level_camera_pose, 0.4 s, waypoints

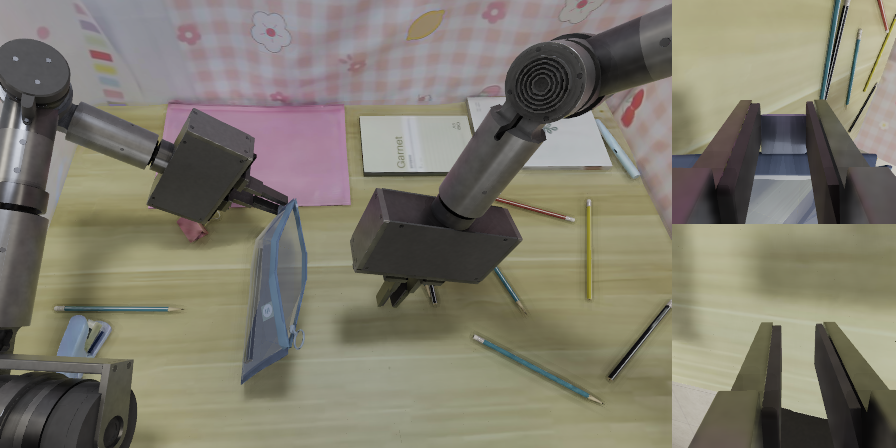R 78 481 169, -27 94 -21, 96 28 3, 12. L -79 501 319, 81 58 -4, 58 -80 17, 16. Camera 586, 2 87 49, 100 -2 0
R519620292473594479596528503012 L480625330581558496558420517016

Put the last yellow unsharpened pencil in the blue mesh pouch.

R552633295483596477599516494011 L480625330581558496558420517000
